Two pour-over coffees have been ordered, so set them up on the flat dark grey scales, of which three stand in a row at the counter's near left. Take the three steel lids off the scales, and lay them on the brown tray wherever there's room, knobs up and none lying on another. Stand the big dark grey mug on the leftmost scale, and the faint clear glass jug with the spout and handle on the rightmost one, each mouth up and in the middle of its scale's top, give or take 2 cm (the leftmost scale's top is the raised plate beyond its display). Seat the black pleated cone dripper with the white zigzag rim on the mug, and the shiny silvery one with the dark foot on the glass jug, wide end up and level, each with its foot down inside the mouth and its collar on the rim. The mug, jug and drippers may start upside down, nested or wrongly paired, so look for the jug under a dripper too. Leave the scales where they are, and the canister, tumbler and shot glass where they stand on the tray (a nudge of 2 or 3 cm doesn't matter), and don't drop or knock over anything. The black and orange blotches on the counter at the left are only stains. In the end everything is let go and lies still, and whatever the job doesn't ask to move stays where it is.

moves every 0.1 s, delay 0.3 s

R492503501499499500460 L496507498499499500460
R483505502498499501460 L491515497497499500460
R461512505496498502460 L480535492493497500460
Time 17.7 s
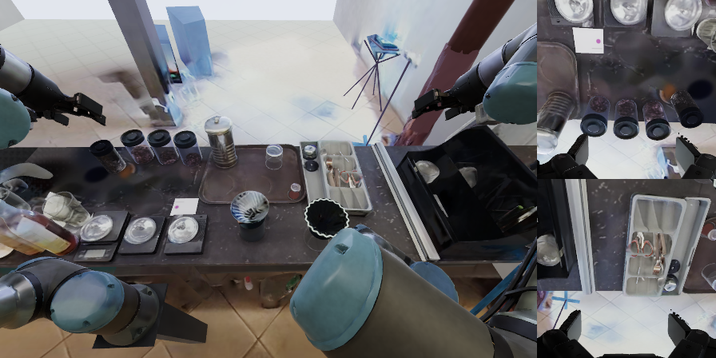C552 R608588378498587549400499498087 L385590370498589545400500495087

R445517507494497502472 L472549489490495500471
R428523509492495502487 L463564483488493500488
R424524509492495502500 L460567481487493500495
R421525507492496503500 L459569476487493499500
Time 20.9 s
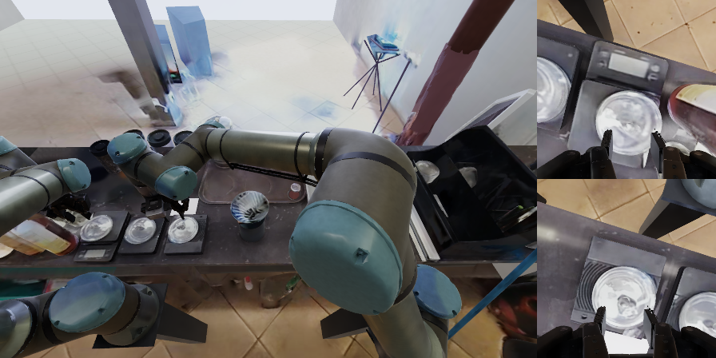C552 R425665340500600500404500471041 L346666341500600500404500471042

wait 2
R500507500 L500506501
R500513501 L500513502
R500526501 L500526502
R500533502 L500534502
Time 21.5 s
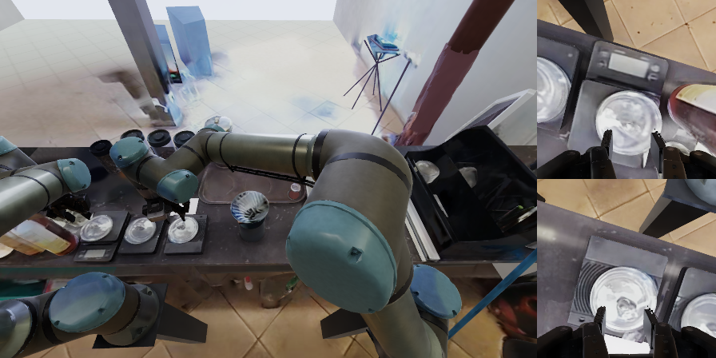C552 R425666340500600500404500471041 L346666341500600500404500471042

R500532502 L500533501
R500525501 L500526500
R500517500 L501517499
R501514500 L501514499
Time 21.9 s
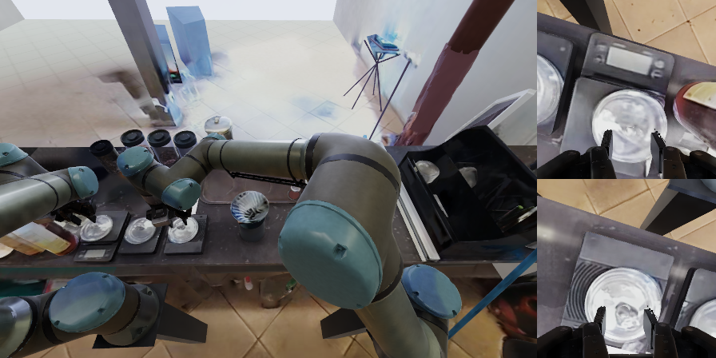C552 R424676341500600500404500471041 L346676342500600500404500471042

R501507500 L501507499
R501503500 L500504499
R500500501500500500460 L500500499500500500460
R500500501500500500460 L500500499500500500460
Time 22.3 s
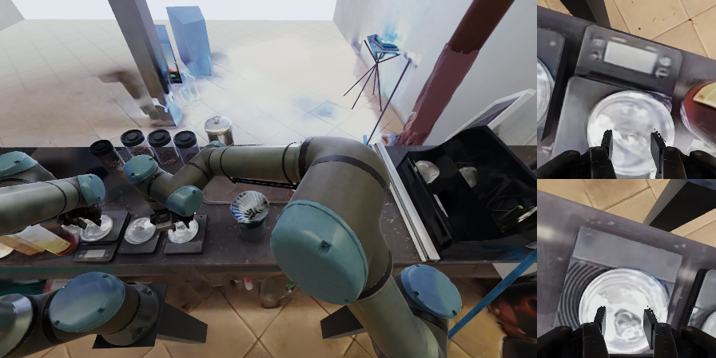C552 R424681341500600500404500471041 L346681342500600500404500471042

R500500500500500500460 L500500499500500500460
R500500500500500500476 L500500499500500500475
R500500500500500500486 L500501499500500500486
R500500500500500500486 L500501499500500500486
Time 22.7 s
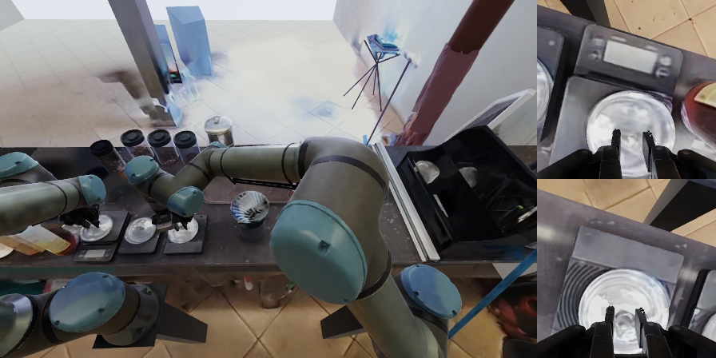C552 R425681341500600500404500471014 L346681342500600500404500471013

R500500500500500500486 L500501499500500500486
hold
hold
R500491500 L501492499
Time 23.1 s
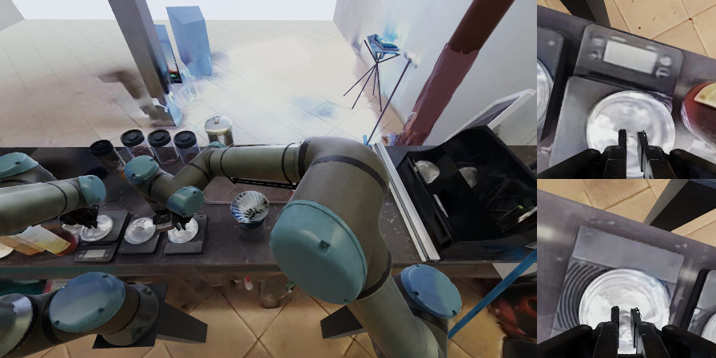C552 R425681341500600500404500471014 L346681342500600500404500471013

R501483501 L501484500
R510471509 L510473508
R519466518 L519468516
R538475534 L539475531
R550489544 L551486540
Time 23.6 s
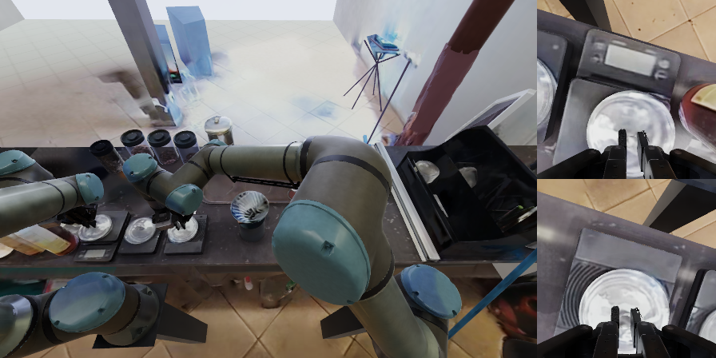C552 R425677341501600500404501471014 L347676342500600500404500471013

R561499551 L563498546
R561500551 L564500544
R564501549 L567502543
R565502548 L568502541
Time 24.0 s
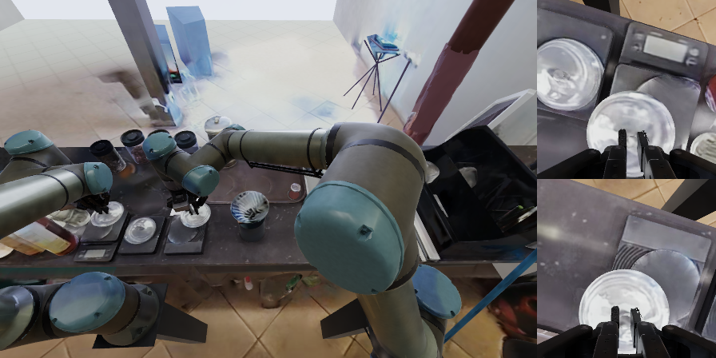C552 R442671355501600500404500471014 L363670355500600500404500471013

R567501546 L570503539
R567502545 L571503536
R568502542 L573503533
R569502541 L574503531
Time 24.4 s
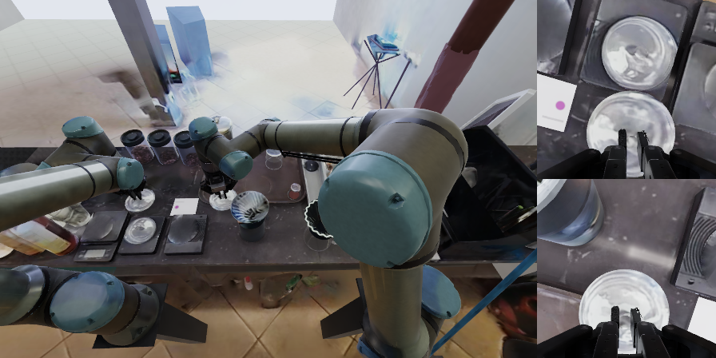C552 R465672373500600500404500471014 L387671369500600500404500471013

R571502539 L575504528
R571503537 L575504526
R562508531 L576505522
R553512526 L576505520
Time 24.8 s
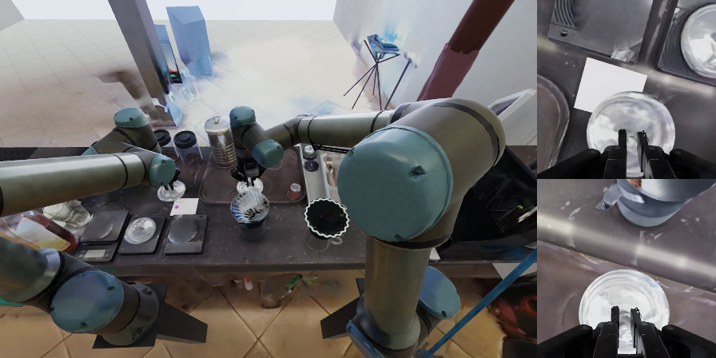C552 R490674388500600500404500471014 L414672381500600500404500471013

R532522515 L566510516
R517529508 L556514514
R503527501 L533524508
R501520501 L517529504
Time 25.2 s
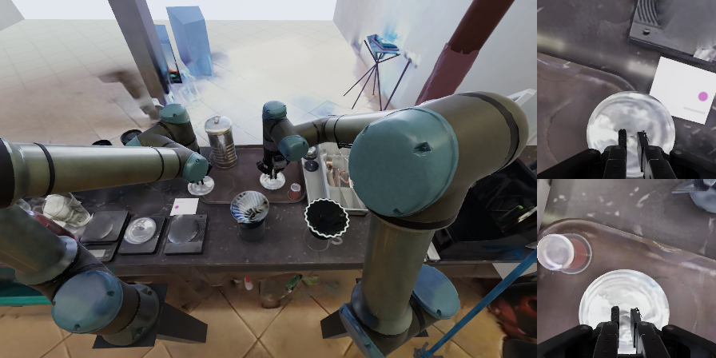C552 R510678398500600500404500471014 L440675388500600500404500471013

R500509500500500500521 L503526501
R500505500500500500521 L501519500
R500500499500500500521 L501509500500500500522
R500500500500500500511 L500504500500500500522
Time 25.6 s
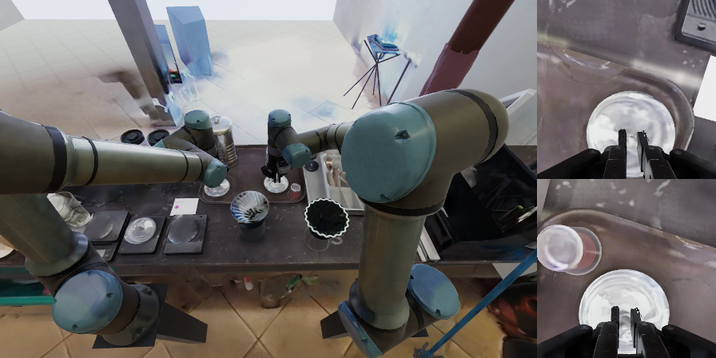C552 R511686398500600500404500471014 L449684390500600500404500471013

L501500500500500500522
L501500500500500500513
hold
hold
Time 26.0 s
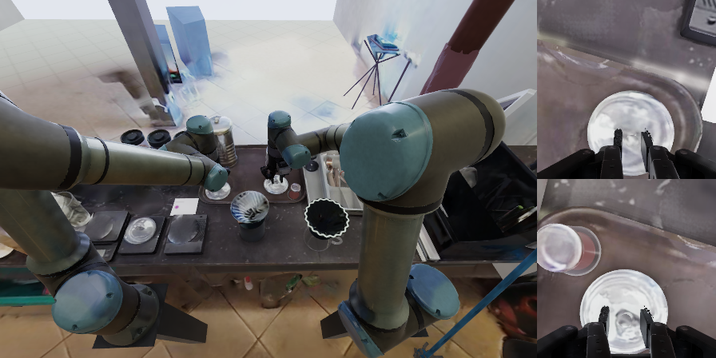C552 R511686398500600500404500471034 L449686390500600500404500471035

hold
R500491500 L500492500
R500482499 L500485500
R499461490498498504509 L491470493500500500507
R498447480497497507509 L482463486500500500507
R497437463494493514508 L462465471500500500507
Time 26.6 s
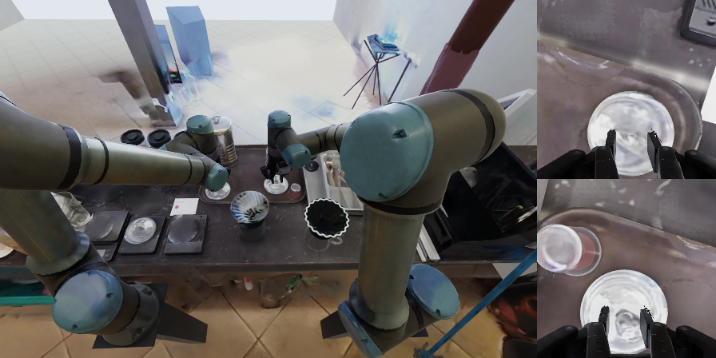C552 R511684398500600500404500471034 L449684390500600500404500471035

R497439450493492518500 L450475461
R497439442491490521500 L440483454
R496440441491490521500 L440485454
R496443443491490520500 L440486453
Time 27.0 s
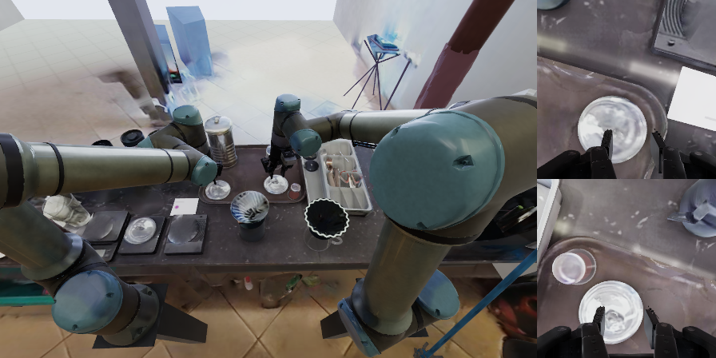C552 R510664387486599492408484465043 L438673381500600499404500471042

R496446444492490519500 L440486452
R494460453493492516500 L440486453
R492474460495493513500 L439487453
R491495475497497507500 L442488454
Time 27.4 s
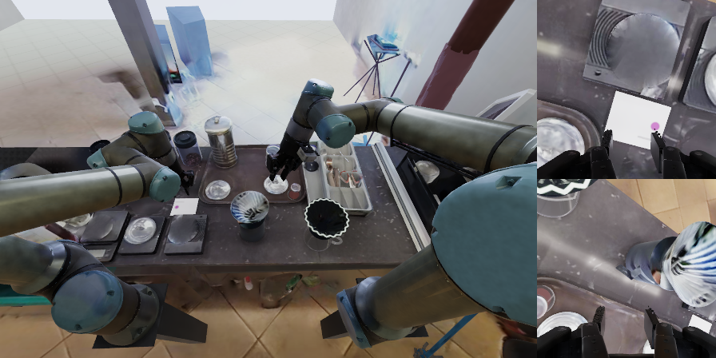C552 R508643366463591478420458457043 L416667364500600500404500471042

R492505485499499503500 L444489455
R495509495 L455497464
R498505498 L463505471
L480513484
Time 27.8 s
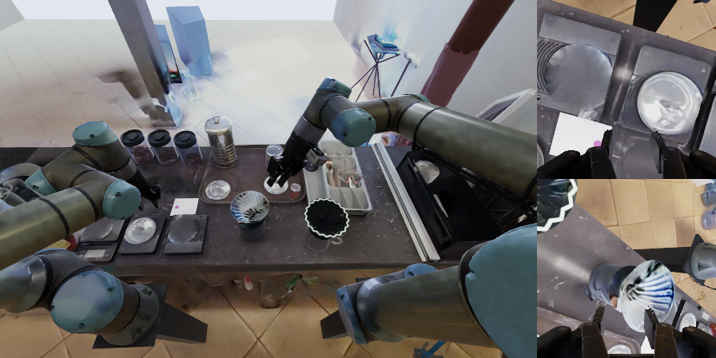C552 R506637355455585472428447455043 L395663347500600500404500471042

L491515492
L500510500
L500505500
hold
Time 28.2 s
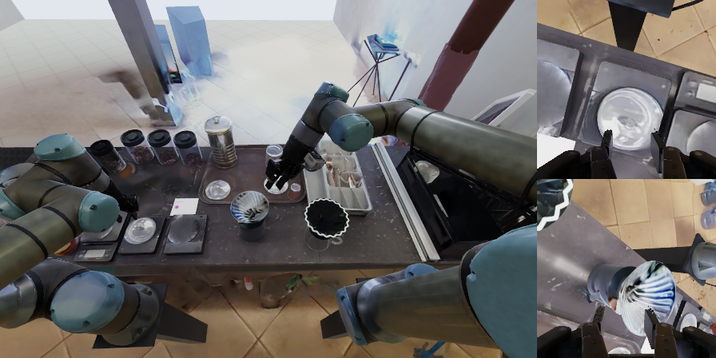C552 R505638355455585472428447456043 L386666340500600500404500471042

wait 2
R497506498 L500506500
R494513496 L500512500
R487527492 L500525499
R483535489 L501533499501499500500
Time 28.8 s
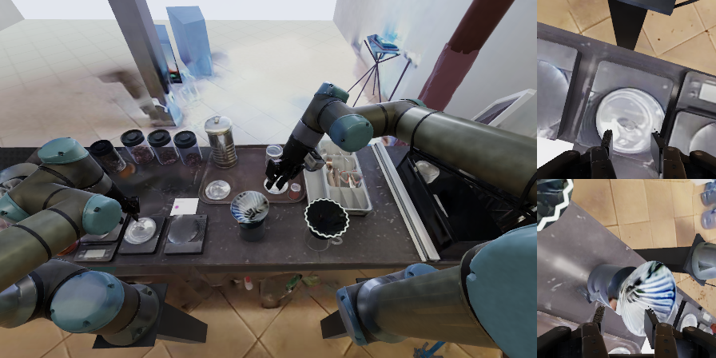C552 R505639355455585472428447455043 L386667340500600500404500471042

R483534489 L501532499
R487526491 L500524499
R491516495 L500516499
R493512496 L499513499
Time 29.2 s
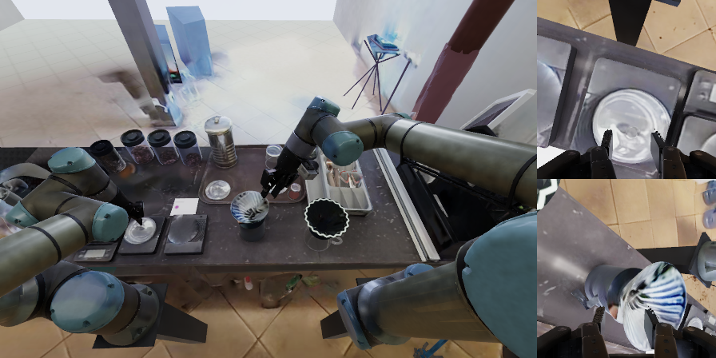C552 R500650351455585472428447455043 L386677340500600501405500470042

R497506498 L500507500
R499503499 L499503500
R500499500500499500460 L500500499500500500460
R500498501500499500460 L500499499500500500460
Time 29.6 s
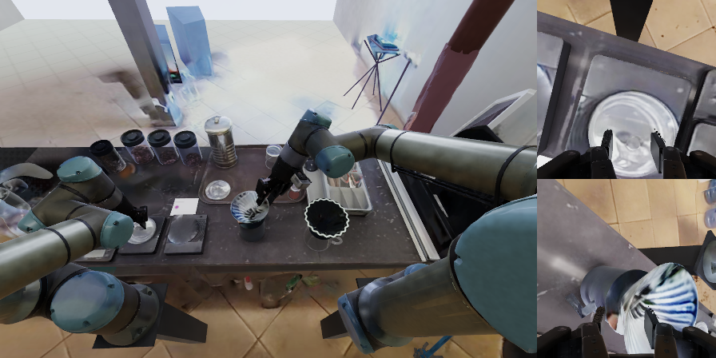C552 R497655350455585472428447455043 L386682340500600501405500470042

R500498501500500500460 L500499499500500500460
R500500500500500500474 L500500500499500500475
R500500500500500500489 L500500500500500500486
R501500500500500500494 L500500500500500500486
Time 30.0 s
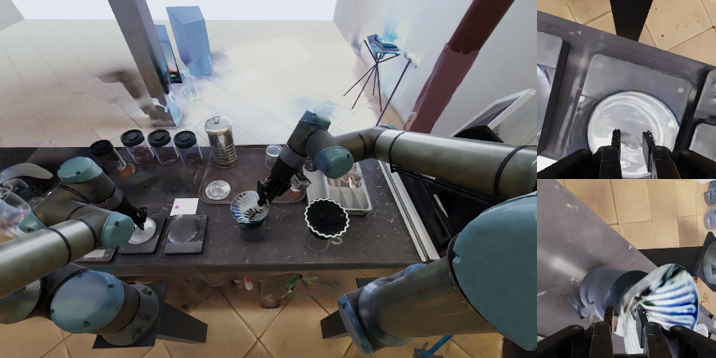C552 R497655350455585471428447455010 L386682340500600501405500470013

R501500500500500499494 L500500500500500500486
R500500500500500500494
hold
hold
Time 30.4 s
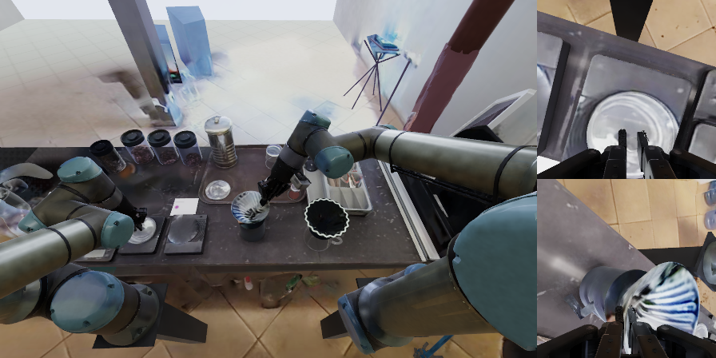C552 R497655350455585472428447455006 L386682340500600500405500470013

hold
hold
R501491501 L500492500
R501482501 L500483500
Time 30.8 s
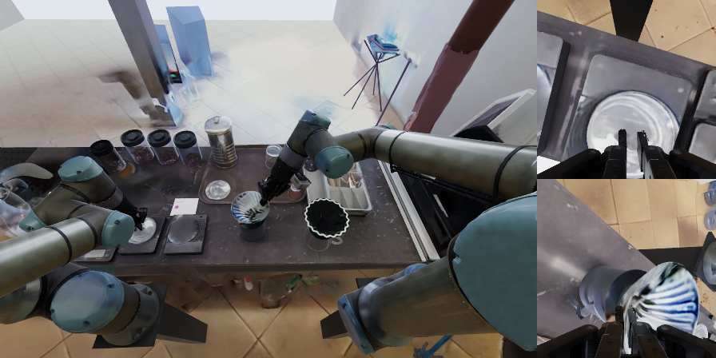C552 R497655350455585472429447455006 L386682340500600500405500470013

R509463505 L512472507
R518453509 L524468513
R542456521 L548478526
R558469528 L561490533
R573481535 L572502539
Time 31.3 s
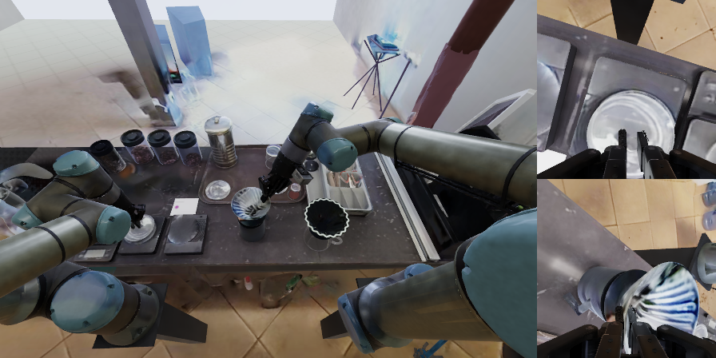C552 R500644351455584471428447455006 L390674342500600500405500470013

R574484535 L572502539
R575487536 L573503539
R575486536 L573503539
R575487536 L573503540
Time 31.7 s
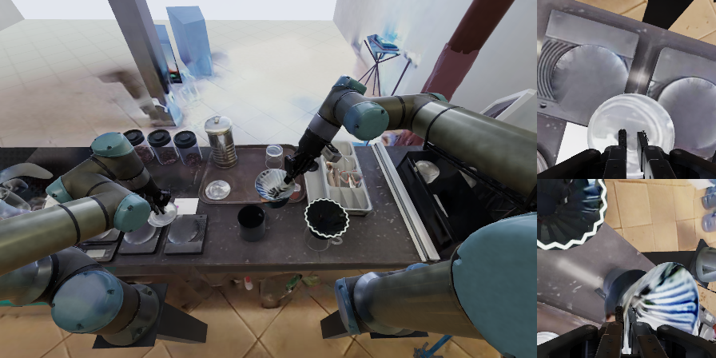C552 R523635362455584471428446455006 L413672355500600500405500470013

R576486536 L572504539
R575487536 L573503539
R575487536 L573503539
R566489531 L573503540
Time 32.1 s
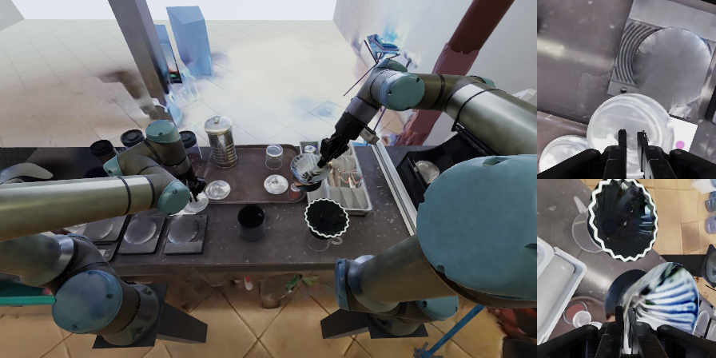C552 R550631375455585472429447455006 L439673369500600500405500470013

R557490527 L572504539
R538493518 L563509534
R526495513 L555513529
R511498505 L533523517
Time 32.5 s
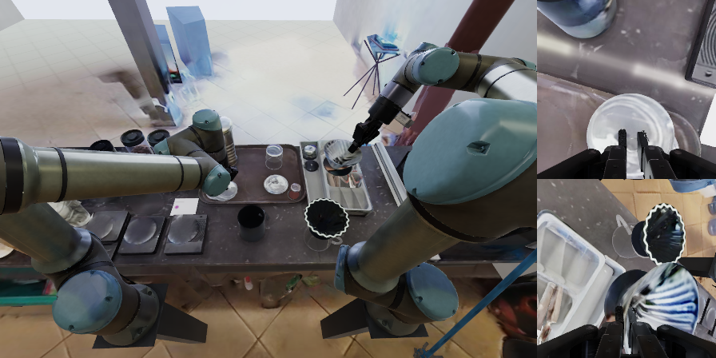C552 R575627387455585472429447455006 L465674383500600500405500470013

R505499502 L518530509
L504528501
L502521500
L501510500500501500522
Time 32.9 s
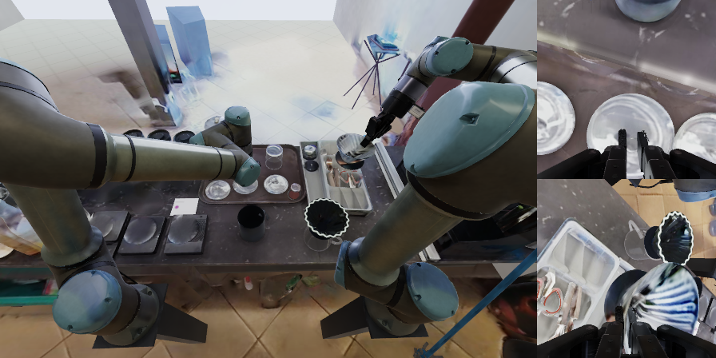C552 R581625390455585472429447455006 L479681391500600500405500470013

L500505500500501500522
L500501500500501500522
L500501500500500500513
hold
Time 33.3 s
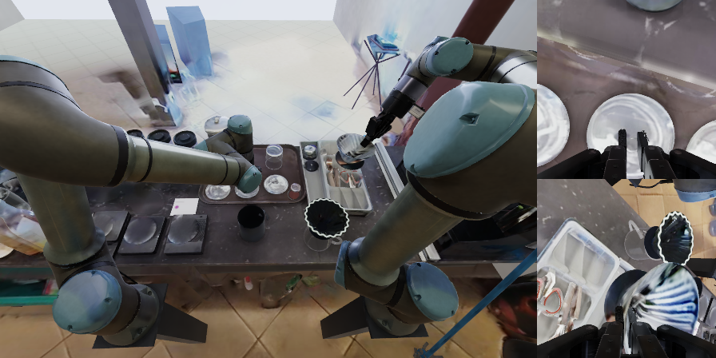C552 R581625390455585472429447455006 L480686391500600500404500471022

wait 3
L500491499
L500482499
L505462486500503500509
L511450475500506500509
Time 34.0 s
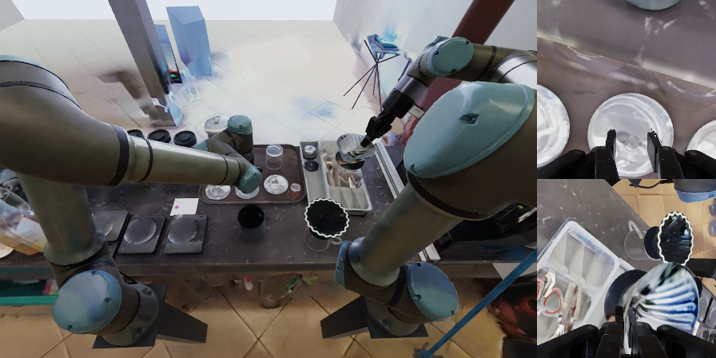C552 R581625390455584472429447455006 L480686391500600500404500471035

L519445453500510499509
L523451442500513499500
L526455432500515499500
L526456432500515500500
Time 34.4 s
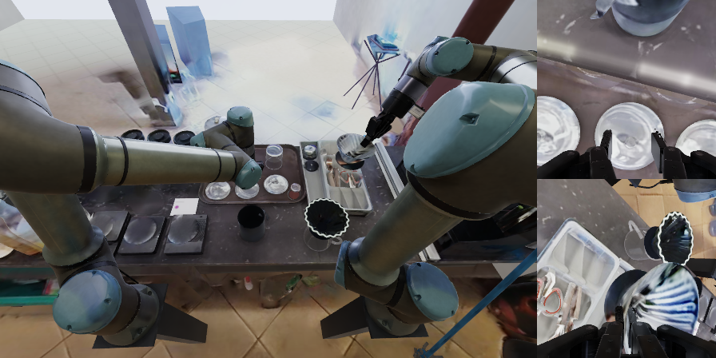C552 R581625390455584472429447455006 L483671383500600500403500477044

L524459434500514499500
L524461437500513499500
L519474449500511499500
L517484458500509500500
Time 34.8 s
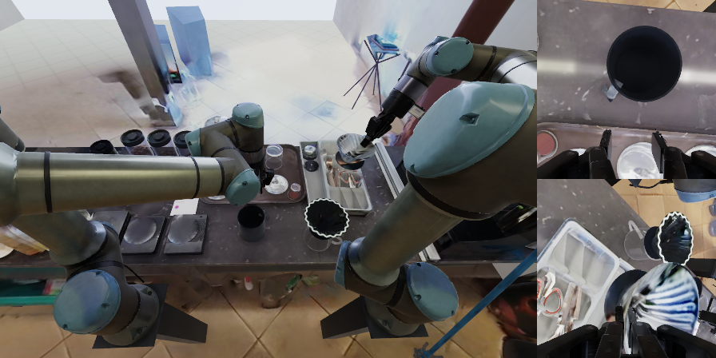C552 R581625390455584472429447455006 L492655359501600500400501495044

L509501477501505500500
L504510488
L500510499
L501504499
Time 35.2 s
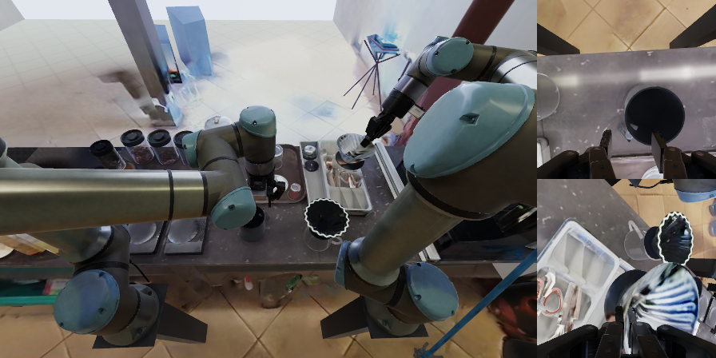C552 R581625390455584472429447455006 L498648343501600500400501507044

hold
hold
L501508500
L502517500499499500500
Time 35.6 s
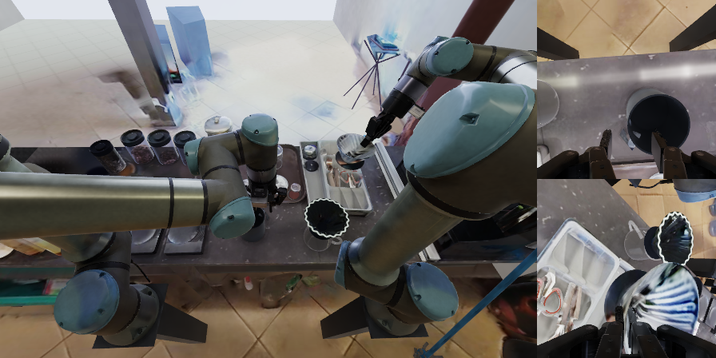C552 R581625390455584472429447455006 L498651343501600500400501507044

L502535500
L502546500500498499500
L501545500
L500535500
L500522500
